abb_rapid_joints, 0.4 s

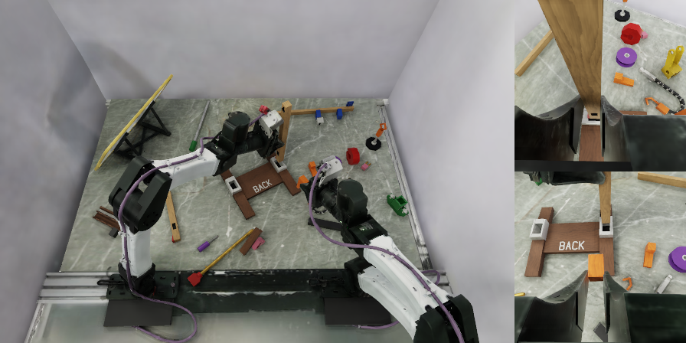R joints 23 43 18 8 -7 1, 263 -172 151, 83 47 -29, 48 -88 -5, 18. L joints -40 112 76 19 21 6, 404 -96 175, 47 -85 -26, -87 -48 0, 20. Camera -180 -11 963, 51 -2 -86, -1 -100 1
T_ROB_R: MoveAbsJ [22.6,42.5,17.7,7.5,-6.7,1.5], vmax, fine, tool0;
T_ROB_R: g_MoveTo 17.7;
T_ROB_L: MoveAbsJ [-39.6,112.2,76.1,19.3,21.3,6.4], vmax, fine, tool0;
T_ROB_L: g_MoveTo 19.9;

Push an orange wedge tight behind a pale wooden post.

T_ROB_R: MoveAbsJ [21.7,41.6,17.9,12.2,-6.1,-0.4], vmax, fine, tool0;
T_ROB_R: g_MoveTo 0.0;
T_ROB_L: MoveAbsJ [-39.6,112.1,75.1,20.2,21.1,6.0], vmax, fine, tool0;
T_ROB_L: g_MoveTo 0.0;
